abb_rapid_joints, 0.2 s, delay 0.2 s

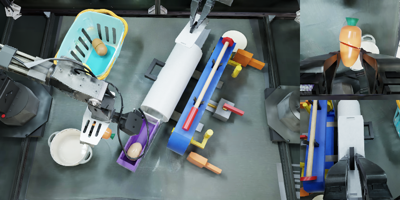R joints -49 20 -13 43 101 -111, 215 -108 218, -66 33 -67, 46 89 -1, 9. L joints -13 3 18 -8 81 0, -97 178 146, -12 21 -97, -97 20 16, 30. Camera -280 9 855, 36 2 -93, 2 -100 -1
T_ROB_R: MoveAbsJ [-49.1,20.4,-13.0,42.9,100.6,-111.4], vmax, fine, tool0;
T_ROB_R: g_MoveTo 8.8;
T_ROB_L: MoveAbsJ [-12.6,3.0,17.9,-7.8,80.6,-0.2], vmax, fine, tool0;
T_ROB_L: g_MoveTo 30.2;

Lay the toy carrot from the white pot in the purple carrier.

T_ROB_R: g_MoveTo 0.0;
T_ROB_L: MoveAbsJ [-7.2,9.4,7.5,-11.0,85.4,-14.5], vmax, fine, tool0;
T_ROB_L: g_MoveTo 0.0;
